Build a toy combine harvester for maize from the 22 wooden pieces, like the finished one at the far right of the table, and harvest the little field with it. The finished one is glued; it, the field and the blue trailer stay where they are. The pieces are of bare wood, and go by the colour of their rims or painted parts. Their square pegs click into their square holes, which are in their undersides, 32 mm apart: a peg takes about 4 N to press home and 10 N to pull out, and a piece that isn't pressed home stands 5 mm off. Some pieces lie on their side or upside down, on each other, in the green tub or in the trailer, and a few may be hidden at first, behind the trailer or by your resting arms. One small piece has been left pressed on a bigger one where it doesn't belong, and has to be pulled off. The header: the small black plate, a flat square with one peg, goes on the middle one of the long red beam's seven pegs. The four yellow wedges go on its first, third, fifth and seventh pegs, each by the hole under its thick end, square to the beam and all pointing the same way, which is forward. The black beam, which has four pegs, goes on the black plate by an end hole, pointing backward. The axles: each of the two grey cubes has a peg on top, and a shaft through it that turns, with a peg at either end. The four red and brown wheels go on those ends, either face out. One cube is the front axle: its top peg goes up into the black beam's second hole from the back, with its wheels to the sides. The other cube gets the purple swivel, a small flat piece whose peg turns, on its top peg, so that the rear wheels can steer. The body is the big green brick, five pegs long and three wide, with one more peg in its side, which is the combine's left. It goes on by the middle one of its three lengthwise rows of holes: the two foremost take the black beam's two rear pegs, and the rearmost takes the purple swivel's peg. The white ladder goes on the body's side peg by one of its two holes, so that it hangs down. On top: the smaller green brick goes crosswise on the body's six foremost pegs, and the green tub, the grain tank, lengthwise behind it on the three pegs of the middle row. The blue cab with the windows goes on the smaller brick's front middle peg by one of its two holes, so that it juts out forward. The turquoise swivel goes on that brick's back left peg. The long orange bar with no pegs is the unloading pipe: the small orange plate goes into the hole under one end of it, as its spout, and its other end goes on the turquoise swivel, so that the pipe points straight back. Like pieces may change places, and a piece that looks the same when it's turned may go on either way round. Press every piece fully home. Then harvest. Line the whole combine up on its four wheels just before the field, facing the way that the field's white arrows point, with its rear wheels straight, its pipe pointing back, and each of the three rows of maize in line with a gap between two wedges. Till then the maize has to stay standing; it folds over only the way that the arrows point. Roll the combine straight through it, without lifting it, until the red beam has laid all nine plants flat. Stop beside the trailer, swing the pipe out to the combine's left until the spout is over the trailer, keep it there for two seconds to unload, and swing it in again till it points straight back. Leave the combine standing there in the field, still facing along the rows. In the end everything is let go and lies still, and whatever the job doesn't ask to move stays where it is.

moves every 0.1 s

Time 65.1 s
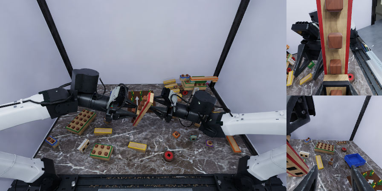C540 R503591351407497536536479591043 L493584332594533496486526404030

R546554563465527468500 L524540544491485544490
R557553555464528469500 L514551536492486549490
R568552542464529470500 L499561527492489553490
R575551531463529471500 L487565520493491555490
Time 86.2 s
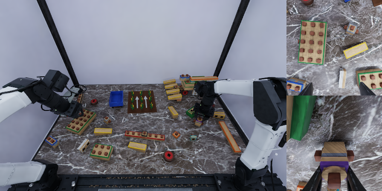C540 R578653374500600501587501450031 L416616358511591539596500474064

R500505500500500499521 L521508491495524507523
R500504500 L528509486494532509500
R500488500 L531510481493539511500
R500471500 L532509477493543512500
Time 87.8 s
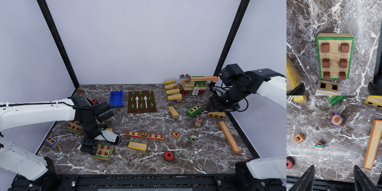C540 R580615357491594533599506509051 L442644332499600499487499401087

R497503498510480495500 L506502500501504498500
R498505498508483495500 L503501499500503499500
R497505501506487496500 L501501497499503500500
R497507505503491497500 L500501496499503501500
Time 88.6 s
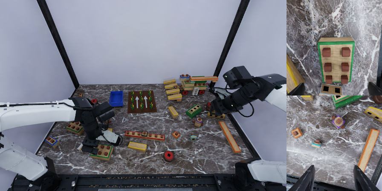C540 R580614355489591540597501525051 L443644332500600500483500401087

R497508506
R498505505
R499502503
hold
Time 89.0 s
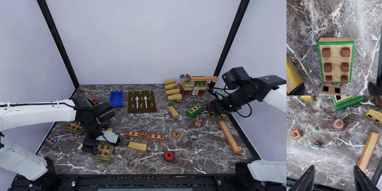C540 R580615357489591541597500526051 L443644332500600500483500401087

hold
hold
hold
hold
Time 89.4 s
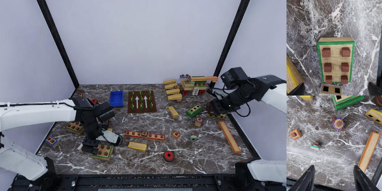C540 R580616357489591540596500527051 L443644332500600500483500401087

hold
L499504499
L498509499
L498514499
L500517500
L503517503
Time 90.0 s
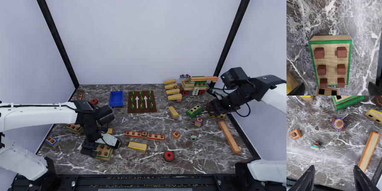C540 R580616357489591540596500527051 L441648330497600498483498401087

L504516504501499497500
L505515504501499497500
L505514504502499497500
L505514504501500497500
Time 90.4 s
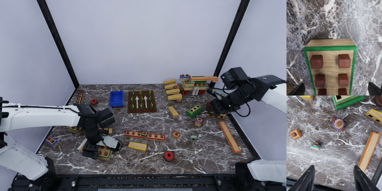C540 R580616357489591540596500527051 L441653330498600499483498401087

L505514504501499497500
L505514505501499497500
L505514505501499497500
L505509505501499497500
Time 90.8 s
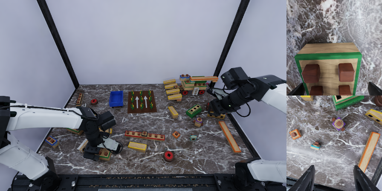C540 R580616357489591540596500527051 L441657330497600498483498401087

L505505505501500497500
L505501504501500497500
L504500503
L503500502
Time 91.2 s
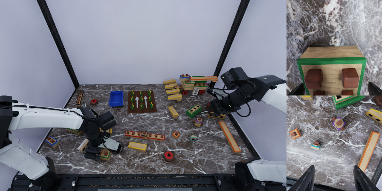C540 R580616357489591539596500527051 L442658331499600499483499401087

L502500502
L502500502
hold
hold
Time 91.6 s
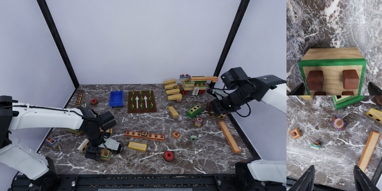C540 R580616357489591539596500527051 L443658331500600499483499402087

hold
hold
hold
hold
L499500500500500500460
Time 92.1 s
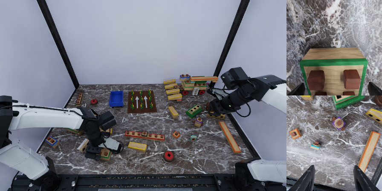C540 R580616357489591539596500527051 L443658331500600499483499401080

L499500500500500500460
L499500500500500500460
L500500500500500500460
L499500500500500500460
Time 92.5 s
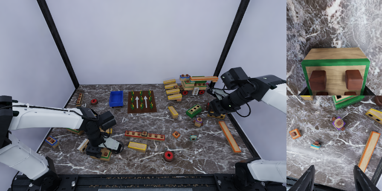C540 R580616357489591539596500527051 L443658331500600499483499401063

L499500500500500500460
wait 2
L499482500
L499464500
L500446515501501500490
L502431531502503498490
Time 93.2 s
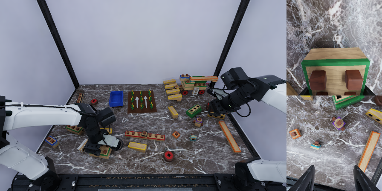C540 R580616357489591539596500527051 L443650334500600499483499401063

L495443553502505499490
L485461564500508501490
L473483567497511504490
L469492568497513504490
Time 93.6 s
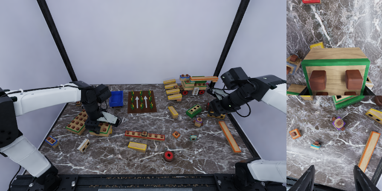C540 R580616357489591539596500527051 L440639353502600502484502401063

L464493567499515502490
L461491567501515501490
L453493563501515501490
L448495559501515501490
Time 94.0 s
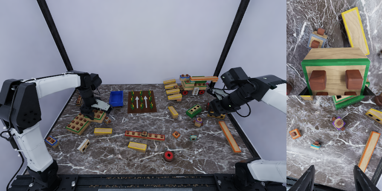C540 R580616357489591539596500527051 L425640378501600501476501403063

L446496549500514501490
L447494541500513501490
L462498526500512501490
L476503515500510501490
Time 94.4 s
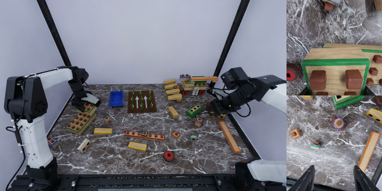C540 R580616357489591539596500527051 L409641391501600502470502404063

L489506504499508501490
L495506503500506501490
L495506503500504501490
L494507502
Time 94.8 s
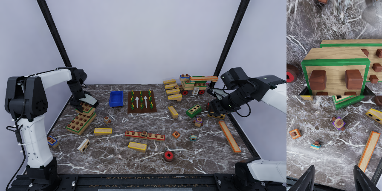C540 R580616357489591539596500527051 L407642392501600501464501407063

L494506501
L496504500
hold
hold
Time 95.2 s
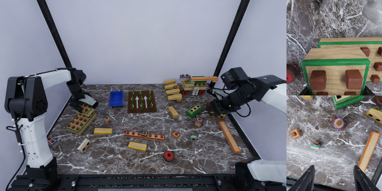C540 R580616357489591539596500527051 L405644392501600501464501407063

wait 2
L499503499
L498506499
L498508499
L497509500
L497506501
